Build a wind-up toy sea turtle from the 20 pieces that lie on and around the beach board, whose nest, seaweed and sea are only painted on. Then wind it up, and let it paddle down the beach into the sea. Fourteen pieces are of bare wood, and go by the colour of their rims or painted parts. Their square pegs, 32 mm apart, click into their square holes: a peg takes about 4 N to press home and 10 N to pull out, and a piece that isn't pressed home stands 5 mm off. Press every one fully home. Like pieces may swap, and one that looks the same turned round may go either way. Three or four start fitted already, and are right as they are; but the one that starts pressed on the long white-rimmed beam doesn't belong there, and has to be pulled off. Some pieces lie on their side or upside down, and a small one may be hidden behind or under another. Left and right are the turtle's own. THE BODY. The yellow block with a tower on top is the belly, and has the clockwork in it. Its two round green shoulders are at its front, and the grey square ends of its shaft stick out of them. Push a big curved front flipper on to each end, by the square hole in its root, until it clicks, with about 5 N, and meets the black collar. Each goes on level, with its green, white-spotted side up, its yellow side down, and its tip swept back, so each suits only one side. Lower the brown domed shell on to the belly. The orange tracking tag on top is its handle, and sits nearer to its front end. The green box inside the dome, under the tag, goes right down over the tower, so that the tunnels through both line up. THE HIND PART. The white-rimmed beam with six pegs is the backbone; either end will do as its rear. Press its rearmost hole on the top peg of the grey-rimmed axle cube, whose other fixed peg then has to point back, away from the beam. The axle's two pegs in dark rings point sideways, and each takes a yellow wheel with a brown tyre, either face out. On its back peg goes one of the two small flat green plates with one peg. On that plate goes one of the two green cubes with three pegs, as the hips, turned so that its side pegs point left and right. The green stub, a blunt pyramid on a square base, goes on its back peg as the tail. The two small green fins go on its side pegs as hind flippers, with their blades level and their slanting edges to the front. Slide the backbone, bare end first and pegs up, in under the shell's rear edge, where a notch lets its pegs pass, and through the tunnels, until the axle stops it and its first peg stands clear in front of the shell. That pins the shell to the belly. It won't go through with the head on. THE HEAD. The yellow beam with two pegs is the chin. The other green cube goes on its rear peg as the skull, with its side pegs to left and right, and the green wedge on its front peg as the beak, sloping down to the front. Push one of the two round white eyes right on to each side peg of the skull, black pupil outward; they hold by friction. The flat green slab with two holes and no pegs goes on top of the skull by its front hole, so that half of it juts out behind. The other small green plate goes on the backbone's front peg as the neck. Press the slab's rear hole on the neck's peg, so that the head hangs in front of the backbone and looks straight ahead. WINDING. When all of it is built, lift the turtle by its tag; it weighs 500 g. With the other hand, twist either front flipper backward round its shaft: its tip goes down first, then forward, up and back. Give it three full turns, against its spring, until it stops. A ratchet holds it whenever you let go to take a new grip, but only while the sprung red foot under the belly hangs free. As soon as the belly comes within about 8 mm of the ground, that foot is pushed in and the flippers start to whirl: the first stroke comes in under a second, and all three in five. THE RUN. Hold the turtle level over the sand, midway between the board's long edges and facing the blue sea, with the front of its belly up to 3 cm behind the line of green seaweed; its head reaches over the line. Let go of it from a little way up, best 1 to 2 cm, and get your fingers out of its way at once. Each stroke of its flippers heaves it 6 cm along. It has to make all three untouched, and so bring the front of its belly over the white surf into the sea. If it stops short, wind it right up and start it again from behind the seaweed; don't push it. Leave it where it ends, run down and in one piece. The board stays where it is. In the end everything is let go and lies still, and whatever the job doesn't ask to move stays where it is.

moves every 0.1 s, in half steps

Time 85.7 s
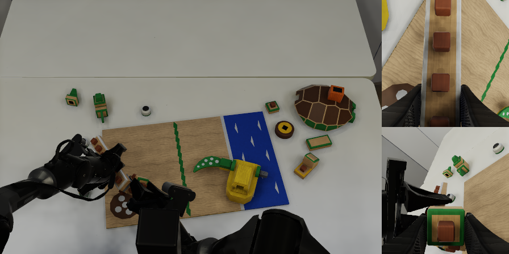C555 R473735378451518585565573522030 L457746393525583550564448556031

R496506500 L490478507505466474490
R496506500 L490476507505464474490
R500504498502500498490 L492478506505472478490
R502502498 L496480506505480482490
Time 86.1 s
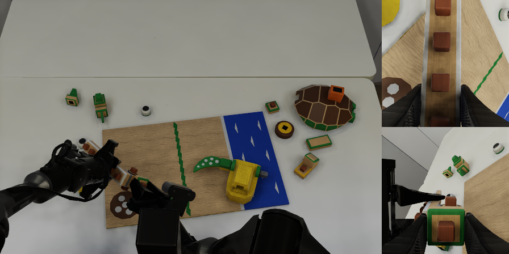C555 R473735378451518585565573522030 L456744394525581553546442567031

L498484506508492492490
L498486504508496496490
L500488504508496496490
L498488504508500498490
